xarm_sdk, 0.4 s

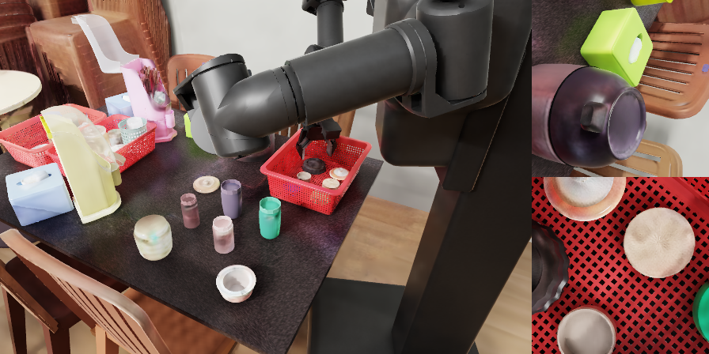R 158 -295 52, 0 0 -100, 94 34 0, 84. L 364 -174 209, 27 -84 -48, -94 -33 6, 62. Camera 169 759 700, 12 -81 -57, -99 -14 0
right.set_servo_cartesian([157.9, -294.9, 52.2, -179.9, 0.0, 110.0])
right.set_gripper_position(671)
left.set_servo_cartesian([363.7, -174.3, 208.5, 172.8, -61.2, -64.2])
left.set_gripper_position(492)

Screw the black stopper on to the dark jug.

right.set_servo_cartesian([157.7, -295.3, 51.9, -179.9, 0.0, 110.1])
right.set_gripper_position(673)
left.set_servo_cartesian([364.1, -220.2, 200.7, 175.3, -66.2, -72.2])
left.set_gripper_position(417)
